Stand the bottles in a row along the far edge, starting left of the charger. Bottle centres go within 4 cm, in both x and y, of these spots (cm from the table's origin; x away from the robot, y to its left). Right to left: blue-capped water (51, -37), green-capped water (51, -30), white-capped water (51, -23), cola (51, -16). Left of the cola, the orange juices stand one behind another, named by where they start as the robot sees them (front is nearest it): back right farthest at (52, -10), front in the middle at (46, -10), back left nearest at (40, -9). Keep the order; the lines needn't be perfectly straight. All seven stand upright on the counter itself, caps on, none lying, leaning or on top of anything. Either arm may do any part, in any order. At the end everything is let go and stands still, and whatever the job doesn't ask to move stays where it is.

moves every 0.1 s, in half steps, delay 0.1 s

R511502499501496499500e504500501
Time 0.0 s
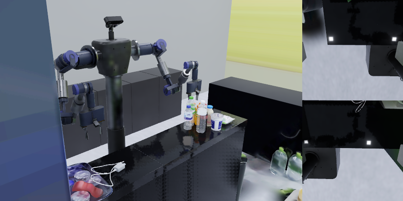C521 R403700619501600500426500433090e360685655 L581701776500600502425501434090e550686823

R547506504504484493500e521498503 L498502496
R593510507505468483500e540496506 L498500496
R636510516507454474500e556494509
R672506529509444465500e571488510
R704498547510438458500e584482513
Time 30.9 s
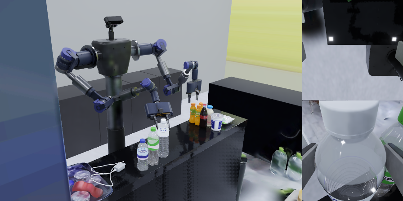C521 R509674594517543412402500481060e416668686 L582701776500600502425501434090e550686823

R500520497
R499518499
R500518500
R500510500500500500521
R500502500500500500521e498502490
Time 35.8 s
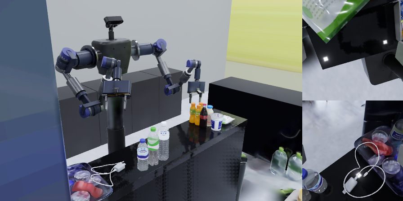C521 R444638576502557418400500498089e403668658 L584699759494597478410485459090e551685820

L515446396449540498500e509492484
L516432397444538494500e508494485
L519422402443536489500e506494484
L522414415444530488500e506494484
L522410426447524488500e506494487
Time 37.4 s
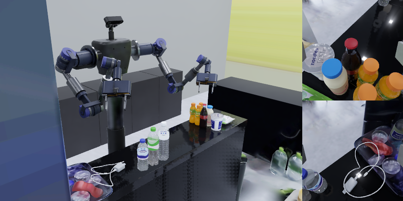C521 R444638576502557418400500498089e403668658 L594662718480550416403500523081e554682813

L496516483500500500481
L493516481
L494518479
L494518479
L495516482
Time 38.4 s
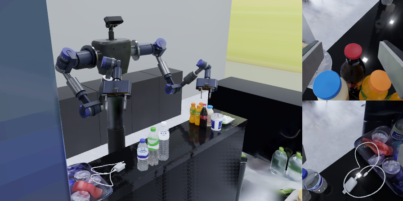C521 R444638576502557418400500498089e403668658 L592670708480550416403500523054e549683811

L495518482
L496518483
L496520486
L495522488
L495524488
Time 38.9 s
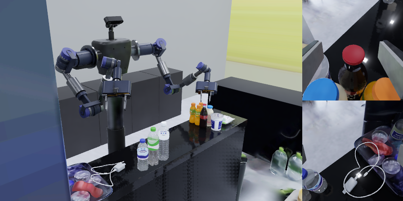C521 R444638576502557418400500498089e403668658 L591675704480550416403500523054e547684810

L496524489
L496522489
L497518492
L498510496500500500460
L499504499499500501460
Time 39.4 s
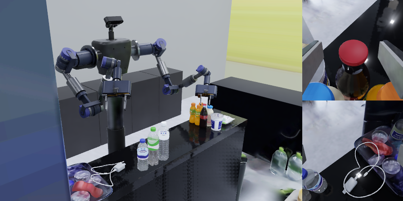C521 R444638576502557418400500498089e403668658 L590681701480550416403500523045e544685810

L499500499499500501465
L500500500500500500468
L500500500500500500469
L499500499500500500469
L499490499
L499478499
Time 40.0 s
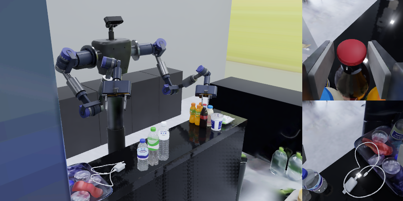C521 R444638576502557418400500498089e403668658 L590681701480550416403500523032e544685809

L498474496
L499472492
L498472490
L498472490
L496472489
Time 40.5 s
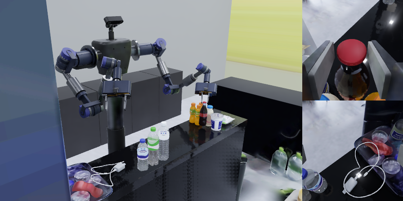C521 R444638576502557418400500498089e403668658 L589675699479550416403499523032e546683807

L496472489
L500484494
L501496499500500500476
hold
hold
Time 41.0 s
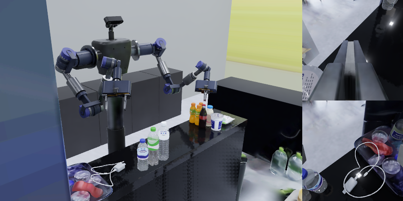C521 R444638576502557418400500498089e403668658 L588670697479549415403500523000e547682805

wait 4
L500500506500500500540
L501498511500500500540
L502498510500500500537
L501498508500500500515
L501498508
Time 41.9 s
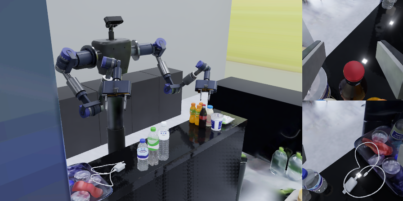C521 R444638576502557418400500498089e403668658 L589670699480550416403500523051e547682805

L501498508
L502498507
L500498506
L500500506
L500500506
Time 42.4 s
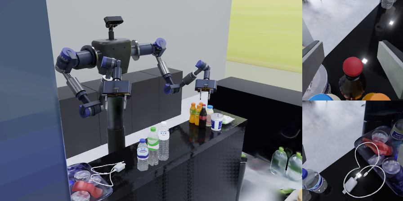C521 R444638576502557418400500498089e403668658 L589670701480550416403500523053e547682806

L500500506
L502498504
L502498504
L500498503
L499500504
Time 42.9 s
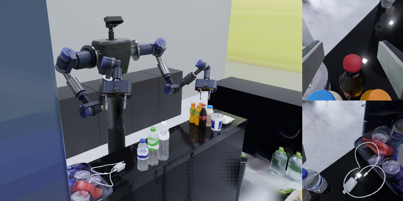C521 R444638576502557418400500498089e403668658 L589669702480550416403500523053e548683807

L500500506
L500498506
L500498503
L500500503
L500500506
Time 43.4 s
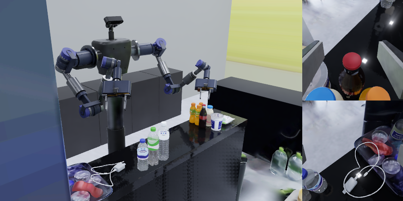C521 R444638576502557418400500498089e403668658 L589669703480550416403500523053e548683807

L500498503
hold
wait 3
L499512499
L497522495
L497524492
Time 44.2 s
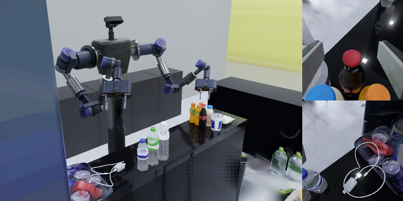C521 R444638576502557418400500498089e403668658 L589670704480550416403500523053e547683808

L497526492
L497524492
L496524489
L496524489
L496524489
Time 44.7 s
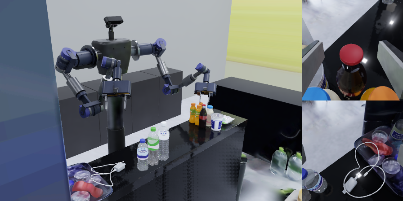C521 R444638576502557418400500498089e403668658 L588677701480550416403500523053e545685809

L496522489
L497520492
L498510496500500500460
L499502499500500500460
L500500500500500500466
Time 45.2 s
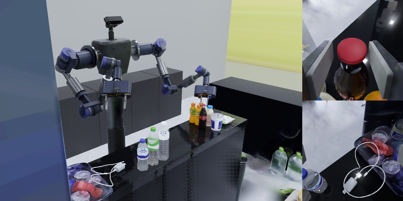C521 R444638576502557418400500498089e403668658 L588681699480550416403500523034e543686809

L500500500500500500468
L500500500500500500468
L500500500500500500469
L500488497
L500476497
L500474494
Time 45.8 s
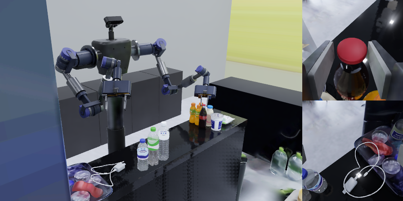C521 R444638576502557418400500498089e403668658 L588681699480550416403499523033e543685809

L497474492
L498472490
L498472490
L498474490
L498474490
